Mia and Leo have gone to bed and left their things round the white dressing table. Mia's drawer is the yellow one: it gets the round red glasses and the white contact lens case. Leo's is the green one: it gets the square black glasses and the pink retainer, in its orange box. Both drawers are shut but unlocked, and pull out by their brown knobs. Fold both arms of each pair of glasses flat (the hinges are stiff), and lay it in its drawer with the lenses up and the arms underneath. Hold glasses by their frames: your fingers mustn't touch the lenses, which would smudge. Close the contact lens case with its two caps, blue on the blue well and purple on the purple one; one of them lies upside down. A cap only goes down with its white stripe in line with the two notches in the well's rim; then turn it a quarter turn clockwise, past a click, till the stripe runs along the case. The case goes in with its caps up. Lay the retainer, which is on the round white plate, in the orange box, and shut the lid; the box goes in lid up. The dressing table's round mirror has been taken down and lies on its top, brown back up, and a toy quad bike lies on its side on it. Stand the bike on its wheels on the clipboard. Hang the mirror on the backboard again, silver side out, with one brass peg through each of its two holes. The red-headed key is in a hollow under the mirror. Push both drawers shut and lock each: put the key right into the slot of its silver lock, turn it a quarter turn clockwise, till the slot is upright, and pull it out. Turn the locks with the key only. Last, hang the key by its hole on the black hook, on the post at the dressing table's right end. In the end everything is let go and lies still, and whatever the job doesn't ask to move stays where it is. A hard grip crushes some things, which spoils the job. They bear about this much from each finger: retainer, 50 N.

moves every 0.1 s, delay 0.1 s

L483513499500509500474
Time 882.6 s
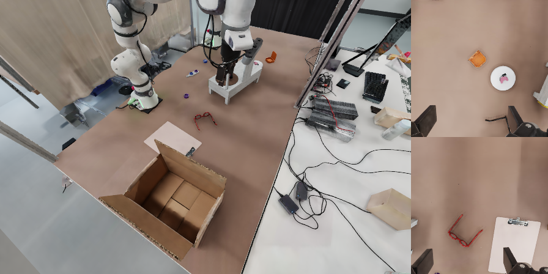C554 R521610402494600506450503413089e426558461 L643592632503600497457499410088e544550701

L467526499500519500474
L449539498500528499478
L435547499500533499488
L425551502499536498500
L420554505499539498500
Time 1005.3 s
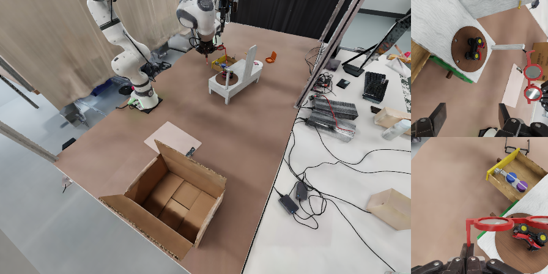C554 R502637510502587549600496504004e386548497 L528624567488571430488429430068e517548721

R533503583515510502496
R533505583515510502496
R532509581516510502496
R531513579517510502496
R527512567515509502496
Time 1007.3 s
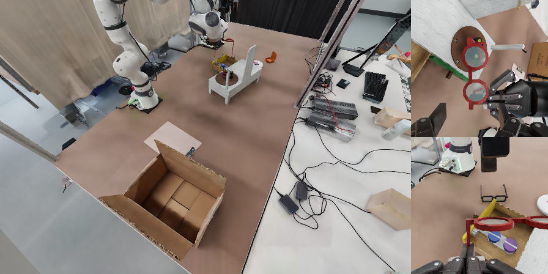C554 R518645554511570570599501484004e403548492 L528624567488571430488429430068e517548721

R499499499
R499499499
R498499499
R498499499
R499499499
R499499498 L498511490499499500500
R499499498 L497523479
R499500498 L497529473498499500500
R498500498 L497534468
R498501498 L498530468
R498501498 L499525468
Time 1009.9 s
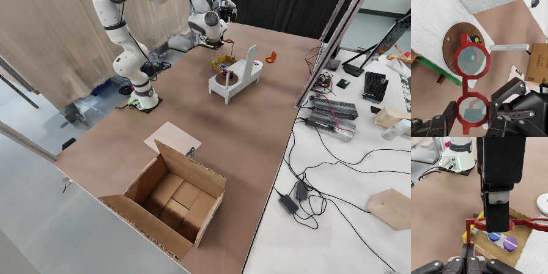C554 R517645553511571570599501483004e402548492 L526635555488569428489428432045e522547704

R501499501 L500501502
R501499501 L500501502
R501499501 L500501502
R501499501 L500501502
R501499501 L500501502
R501499501 L500501502
R501499501 L500501502
R501499501 L500501502
R501499501 L500501502
R501499501 L500501502
R501499501
R501499501
R501499501 L501501502
R501499501 L501501502
R501499501
R501499501500500500523
R501499501500500500523
R500499501500500500521
R498503499500500501511 L499495497
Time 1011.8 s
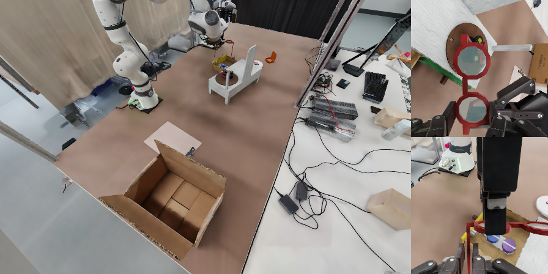C554 R518643554512570570599499484020e402548492 L526637557489570429489428431045e522547704

R497506498 L498491495
R497506498 L498491495
R497506498 L498492495
R497505498 L498494496
R498504498 L498496497
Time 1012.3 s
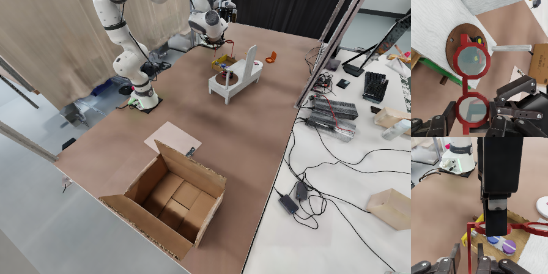C554 R518644554511570570599500484026e403548492 L526636556489569429489428432045e522547704

R499502498 L498499498
R500501498
hold
R499493491
R498485484
R496484482499500500474
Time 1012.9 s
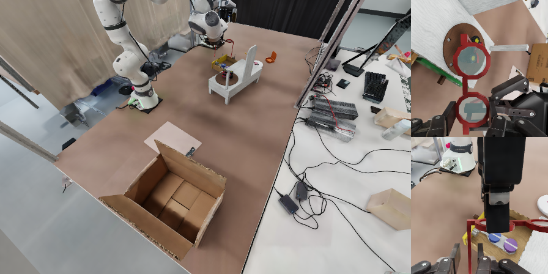C554 R517644553511570570599501484026e402548492 L526635556489569428489427432045e522547704

R495484483499500499474
R492491486498500499477
R488497489498499499487
R482506487497499500500
R477512485497499500500
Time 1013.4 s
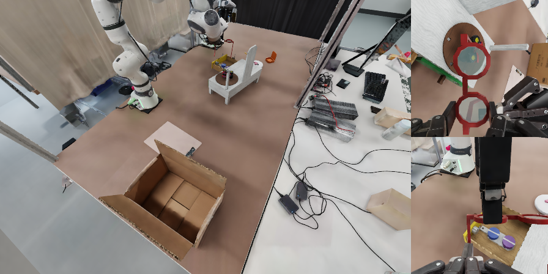C554 R517641550511570571599501483000e400548493 L526635556489569428489427432045e522547704

R479514487497499499500
R482513491497499498500
R489511499
R495510505
R500512511499500497500
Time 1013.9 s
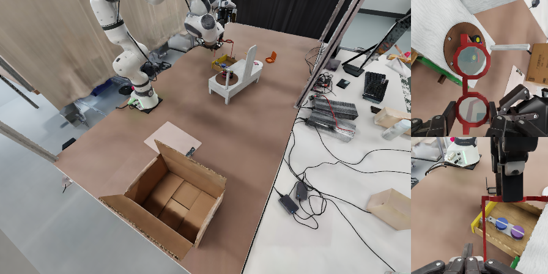C554 R511647547509572569599503484000e397547494 L526636556489569429489428432045e522547704

R503515516499501497500
R506513514499501497500
R509511511
R517507505
R525503502
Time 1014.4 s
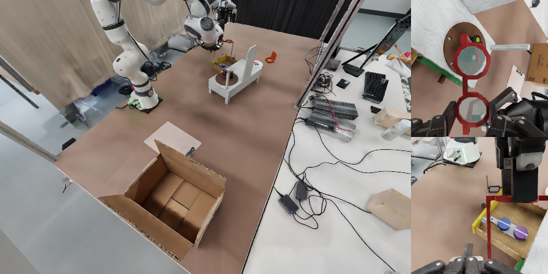C554 R510651550509572568599503483000e398548494 L526636556488569429489428432045e522547704

R532499503
R537496503
R538494505
R539491506
R537486509
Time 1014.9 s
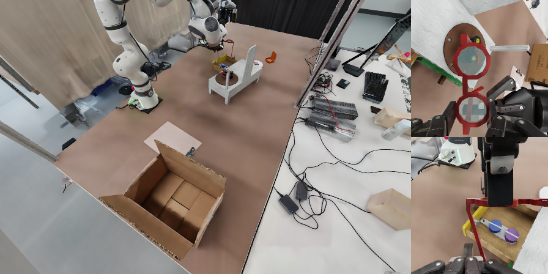C554 R518651550511572569599501483000e405548491 L526636556489569429490428432045e522547704

R535482511
R530479513
R526477515
R520479516
R516482517
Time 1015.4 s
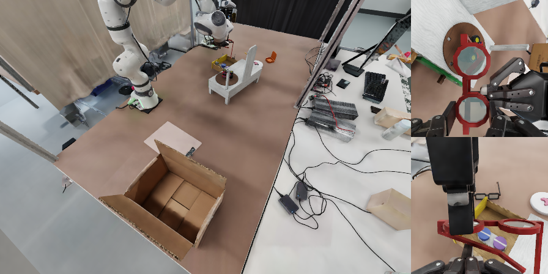C554 R526645553511572569599501483000e411549489 L526635555488569428489428432045e522547704

R511487513
R509492510
R508495507
R507495507
R507495507
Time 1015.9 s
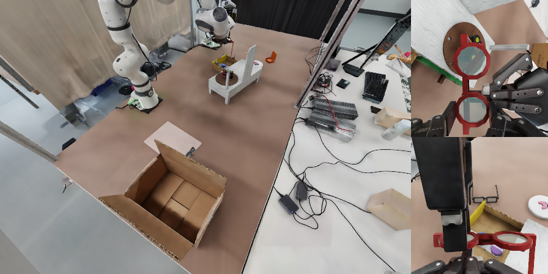C554 R528642555511572568599501483000e411549489 L526635556488569429489428432045e522547704

R507495507
R507495507
R506495507
R505495507
R504495507 L497500501
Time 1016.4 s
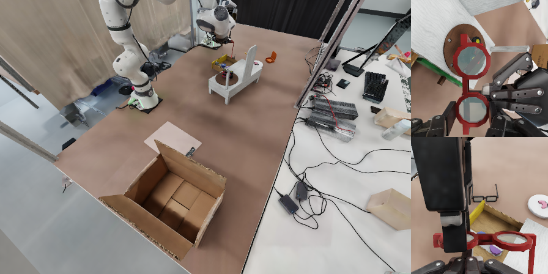C554 R529642555511573568599501483000e413550488 L527635556489569428490428432045e522547704

R503495507 L496500501
R502495507 L496500501
R502495507 L496500501
R502495507 L496500501
R502495507 L496500501
R502495507 L496500501
R502495507 L496500501
R502495507 L496500501
R502495507 L496500501
R501499502 L496500501
R500503497 L496500501
R500503494 L496500501
R499502490 L496500501
R499498484 L497500500
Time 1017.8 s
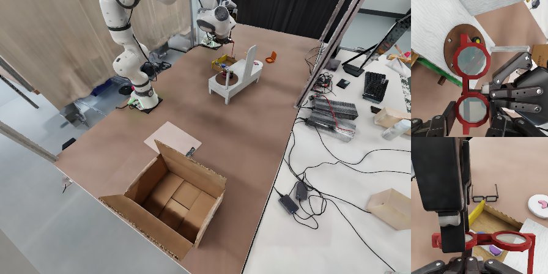C554 R529642555510573568599501483000e413550488 L527636556489569429490428432045e522547704

R498494479
R499493476
R498493474 L502500500
R502497475 L503500500
R505502475 L503500500
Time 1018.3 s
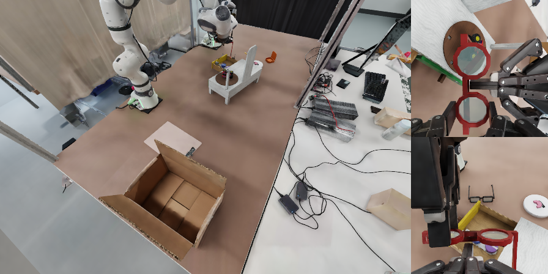C554 R532640552512572568598501482000e414550487 L525636556488569429489428432045e522547704

R518508473 L503500500
R530514471499497500500 L503500500
R540519470500497501500 L503500500
R545521470501497501500 L503500500
R539520474 L502500500
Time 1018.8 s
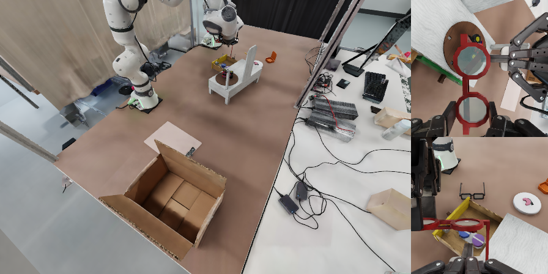C554 R542640545513572568598499482000e420552484 L526636556488569429489428432045e522547704

R531517479
R519515486
R510513492
R502515499
R498518504
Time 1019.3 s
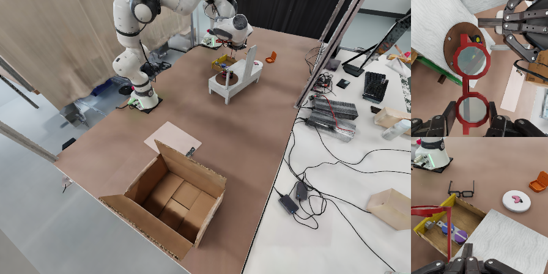C554 R553645541513571569598499482000e433558478 L526636556488569429490428432045e522547704

R495520507
R496522507
R494519502
R492515499
R485511496
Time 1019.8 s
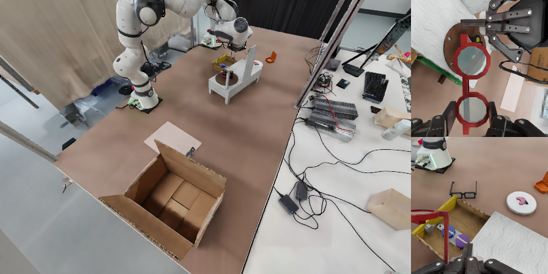C554 R553649546511570570599501484000e436560479 L526636556488569429490428432045e522547704

R477509495
R470507496
R464504497497501500500
R461499498497501499500
R460496499497501499500
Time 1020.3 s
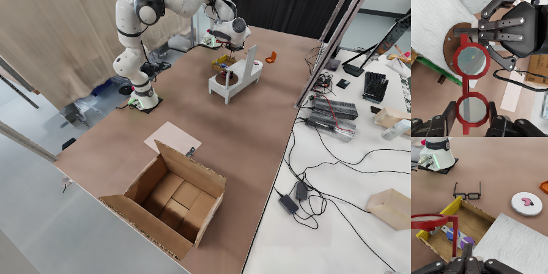C554 R550650549510570570599502484000e434559480 L526636556488569429489428432045e522547704

R461492500497501499500 L502500501
R463489501497501499500 L503500501
R467487501497501499500 L503500501
R471486502 L502500501
R476487502
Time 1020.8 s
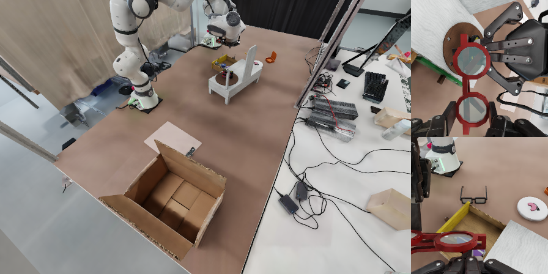C554 R543645554510571570599501485000e427555483 L526635555489569428489427432045e522547704

R480488504
R482491504 L499503501
R482494504 L499504501
R482495503 L499505501
R482496503 L499506501
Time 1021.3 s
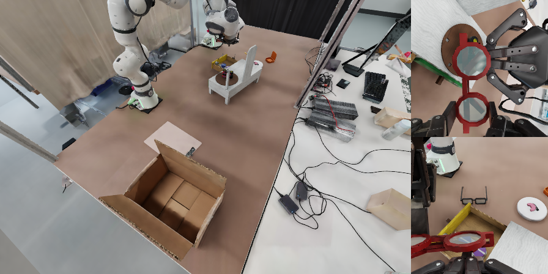C554 R542642554511572569599500484000e425554484 L526634555489568428489427433045e522547705

R482496503 L499505501
R483496502 L499505501
R483499498 L500504501
R486502493 L499503500
R491503489 L499502499
